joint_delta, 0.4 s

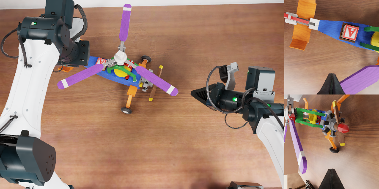R joints -5 75 42 -23 -52 26, 301 -140 173, 42 76 -49, 0 -54 -84, 0. L joints -7 105 104 -73 0 0, 399 201 222, 27 -3 -96, -11 -99 0, 0. Camera 24 20 904, 36 0 -93, -3 -100 -1

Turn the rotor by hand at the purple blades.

L491460362587501502500
